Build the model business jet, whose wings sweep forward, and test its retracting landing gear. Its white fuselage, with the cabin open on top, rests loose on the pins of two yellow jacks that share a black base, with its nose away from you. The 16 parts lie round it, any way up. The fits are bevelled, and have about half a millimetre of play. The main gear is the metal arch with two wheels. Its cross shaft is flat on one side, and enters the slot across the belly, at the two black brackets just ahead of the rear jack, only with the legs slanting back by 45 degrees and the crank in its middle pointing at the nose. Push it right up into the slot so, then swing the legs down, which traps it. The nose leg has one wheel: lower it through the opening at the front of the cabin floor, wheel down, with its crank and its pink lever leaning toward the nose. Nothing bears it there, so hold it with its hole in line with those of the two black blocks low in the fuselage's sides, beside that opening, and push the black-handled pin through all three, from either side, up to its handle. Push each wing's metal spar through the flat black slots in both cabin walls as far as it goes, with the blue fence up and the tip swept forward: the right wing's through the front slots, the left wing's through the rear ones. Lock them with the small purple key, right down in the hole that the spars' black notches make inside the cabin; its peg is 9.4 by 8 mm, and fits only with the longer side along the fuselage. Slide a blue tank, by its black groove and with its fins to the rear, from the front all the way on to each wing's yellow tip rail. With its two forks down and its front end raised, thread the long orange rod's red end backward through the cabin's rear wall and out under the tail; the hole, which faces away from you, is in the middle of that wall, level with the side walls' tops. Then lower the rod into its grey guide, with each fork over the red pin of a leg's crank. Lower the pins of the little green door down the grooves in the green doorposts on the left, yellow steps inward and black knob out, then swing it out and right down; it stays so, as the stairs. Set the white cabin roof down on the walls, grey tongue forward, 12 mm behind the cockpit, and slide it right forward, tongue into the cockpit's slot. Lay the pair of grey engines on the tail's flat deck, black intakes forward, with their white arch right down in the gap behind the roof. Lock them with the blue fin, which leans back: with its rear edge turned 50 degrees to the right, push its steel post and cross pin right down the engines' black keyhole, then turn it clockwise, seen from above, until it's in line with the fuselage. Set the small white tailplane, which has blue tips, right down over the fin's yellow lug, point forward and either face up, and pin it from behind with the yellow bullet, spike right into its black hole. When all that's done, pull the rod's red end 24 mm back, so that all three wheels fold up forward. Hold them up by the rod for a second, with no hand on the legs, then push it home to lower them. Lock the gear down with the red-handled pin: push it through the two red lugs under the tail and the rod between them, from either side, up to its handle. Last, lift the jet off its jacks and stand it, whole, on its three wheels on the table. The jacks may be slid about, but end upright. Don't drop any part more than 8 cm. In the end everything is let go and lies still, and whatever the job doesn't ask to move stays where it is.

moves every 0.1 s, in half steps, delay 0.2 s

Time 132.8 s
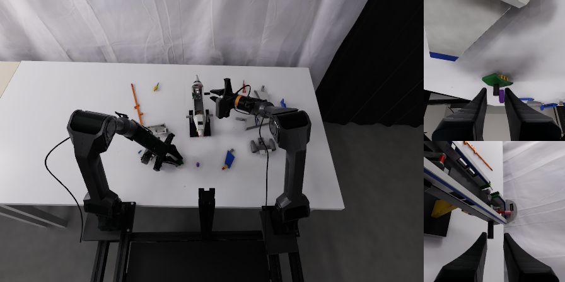C560 R505700421426534557498413549022 L471724351569570480527501596023

L500500500498500500476
L500500500500500500489
L500500500500500500494
L500500500500500500494
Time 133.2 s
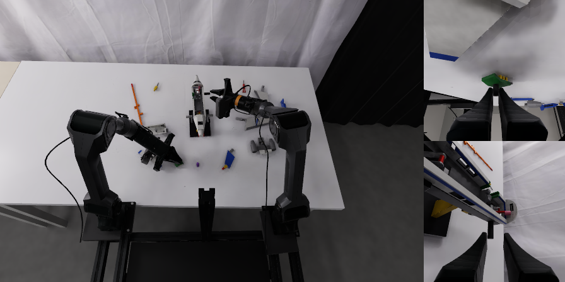C560 R505700421426534557498413549022 L471724351569570480527501596007

L500500500500500500494
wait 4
R498480490496498501489 L496478501502502501494
R493460481490498502489 L492454502505506503494
R486440466483496506481 L481454507513514509494
R481434455477496508487 L472460513518522514494
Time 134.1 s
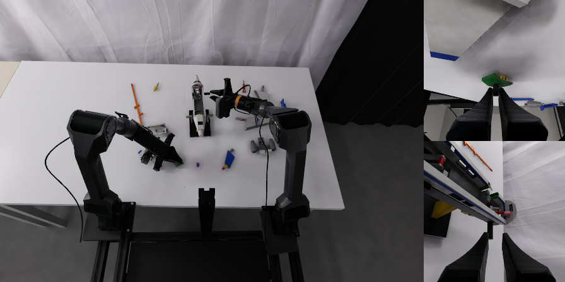C560 R504696419424535555498414551007 L470721351567571480529500596007

R483444457477496508500 L472474513518522514494
R476466444471494509500 L465478517523524517494
R474484434464494511500 L458478522525526519494
R467500422458492512500 L450476533530528524494
